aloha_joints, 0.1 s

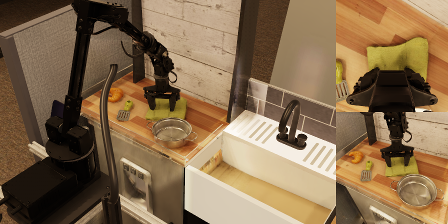R joints 5 22 23 2 42 -24, 329 17 21, 5 -1 -100, 47 -88 3, 42. Camera -404 -591 673, 64 51 -58, 62 -78 -1
[0.079, 0.381, 0.408, 0.034, 0.740, -0.425, 0.86]

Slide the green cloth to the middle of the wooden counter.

[0.094, 0.340, 0.419, 0.038, 0.793, -0.408, 0.86]
